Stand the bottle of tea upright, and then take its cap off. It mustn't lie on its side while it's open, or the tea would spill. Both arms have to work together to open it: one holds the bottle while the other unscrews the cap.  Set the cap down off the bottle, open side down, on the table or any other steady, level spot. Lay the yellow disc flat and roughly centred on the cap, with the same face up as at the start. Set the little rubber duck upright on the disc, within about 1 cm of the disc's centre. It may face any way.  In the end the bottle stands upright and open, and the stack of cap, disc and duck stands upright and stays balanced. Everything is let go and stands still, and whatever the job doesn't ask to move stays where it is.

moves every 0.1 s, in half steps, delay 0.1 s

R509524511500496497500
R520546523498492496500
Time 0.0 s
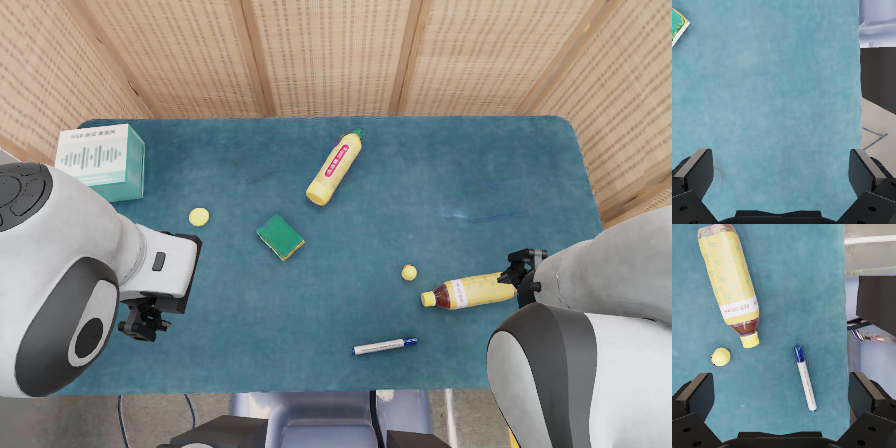C569 R563640269499600500491500400085e551556152 L436645276498600496489496401085e427556162

R530570535498488493500
R538590542499486492500
R539594540499486492500
R542596537498484490500
R543594538498484490500
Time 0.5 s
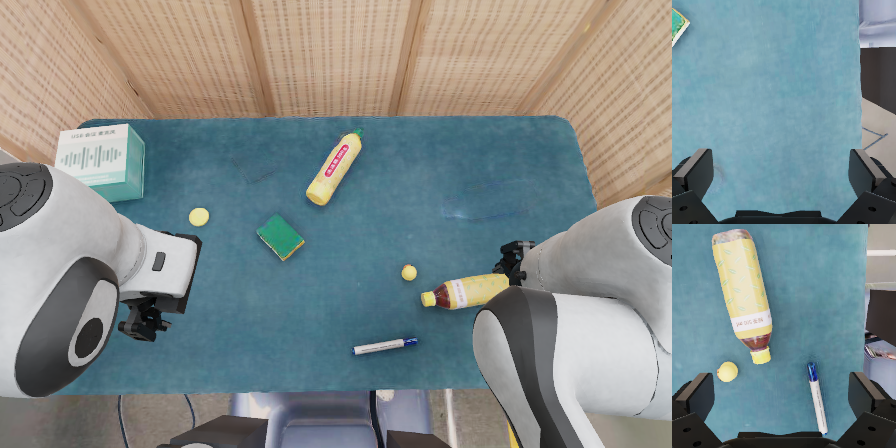C569 R567653276503600501497501400085e552552162 L436645276498600496489496401085e427556162

R542588537499484492500
R542588537499484492500
R542590537499482492500
R540588536499484492500
R537586533499484492500
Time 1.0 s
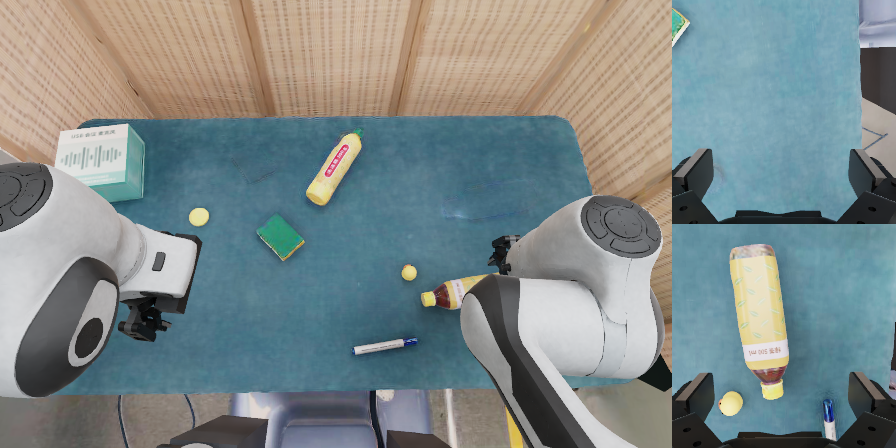C569 R574669283509600501506500400085e554549180 L436645276498600496489496401085e427556162

R534580530500486494500
R531568528500486494500
R528558525500488494500
R525542523501490496500
R521534519501492496500
